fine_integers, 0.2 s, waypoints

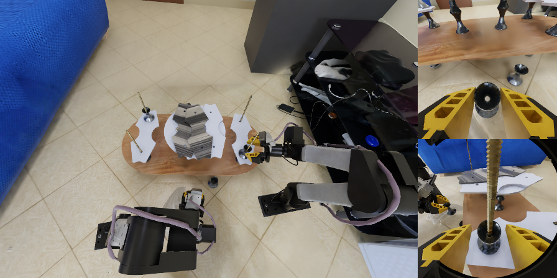R 232 -199 238, 36 86 -35, 92 -39 -1, 56. L 102 62 112, 87 -21 -45, -26 -96 -4, 36. Camera -31 75 835, 48 -15 -86, -17 -98 8
23239,-19860,23795,-18024,-11933,-12457,5650,10181,6212,11245,25671,-3726,15852,3622

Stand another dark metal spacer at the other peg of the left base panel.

23163,-20003,24014,-17922,-11942,-12564,5798,10588,5685,15115,25806,-4047,14877,0
